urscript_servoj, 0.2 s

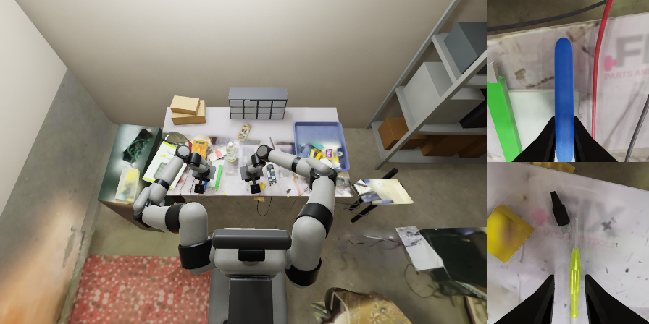R joints -59 19 -79 -75 -51 -43 -54, 406 -11 16, 0 0 -100, -19 98 0, 26. L joints -25 47 -28 -98 -61 -75 -67, 402 209 23, -1 -1 -100, 15 99 -1, 14. Camera -122 11 1205, 46 1 -89, 1 -100 -1
servoj([-1.0379, 0.3241, -1.3766, -1.3123, -0.8854, -0.7459, -0.9496]) # right
rq_move(182) # right
servoj([-0.4277, 0.8185, -0.4921, -1.7100, -1.0650, -1.3105, -1.1746]) # left
rq_move(215) # left

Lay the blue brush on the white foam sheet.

servoj([-1.0279, 0.3198, -1.3759, -1.3058, -0.8835, -0.7461, -0.9467]) # right
rq_move(184) # right
rq_move(255) # left
